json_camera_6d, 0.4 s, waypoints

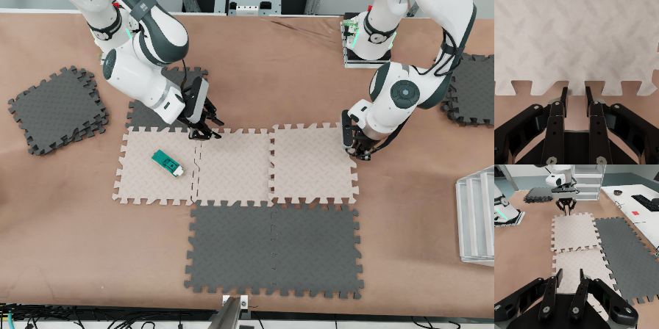R -89 -107 913, 64 35 68, -18 93 -32, 42. L 377 -48 1030, 1 34 94, 3 -94 34, 25. Camera 1041, -1 -32 -95
{"right": {"position": [-0.089, -0.107, 0.913], "rotation": [0.744, -0.085, -0.663, -0.176, 0.932, -0.316], "gripper": 0.042}, "left": {"position": [0.377, -0.048, 1.030], "rotation": [-0.999, -0.028, 0.022, 0.034, -0.939, 0.343], "gripper": 0.025}}

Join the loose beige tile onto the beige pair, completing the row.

{"right": {"position": [-0.089, -0.107, 0.913], "rotation": [0.743, -0.084, -0.664, -0.176, 0.932, -0.316], "gripper": 0.042}, "left": {"position": [0.378, -0.051, 1.032], "rotation": [-0.999, -0.029, 0.021, 0.034, -0.939, 0.344], "gripper": 0.000}}
